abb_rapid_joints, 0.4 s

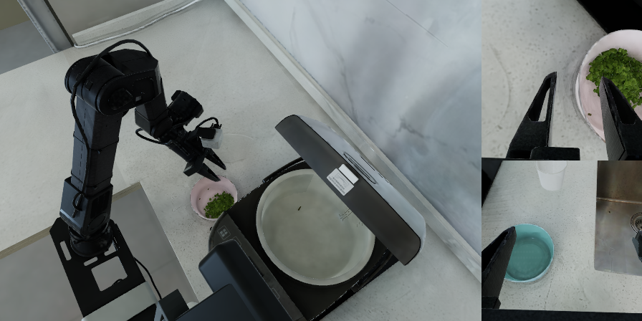R joints 1 0 -1 5 1 -1, 133 -326 188, 91 3 -41, 4 -100 2, 101. L joints 21 102 -27 -19 -54 53, 293 302 59, 40 -65 -65, -73 -65 21, 34. Camera 147 -5 768, 26 38 -89, 82 -57 0
T_ROB_R: MoveAbsJ [0.8,-0.3,-0.6,5.0,1.0,-0.7], vmax, fine, tool0;
T_ROB_R: g_MoveTo 101.0;
T_ROB_L: MoveAbsJ [20.6,102.5,-27.4,-18.8,-53.7,53.2], vmax, fine, tool0;
T_ROB_L: g_MoveTo 33.7;

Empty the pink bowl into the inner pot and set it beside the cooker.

T_ROB_L: MoveAbsJ [18.4,106.4,-24.5,-26.7,-52.2,50.6], vmax, fine, tool0;
T_ROB_L: g_MoveTo 0.0;
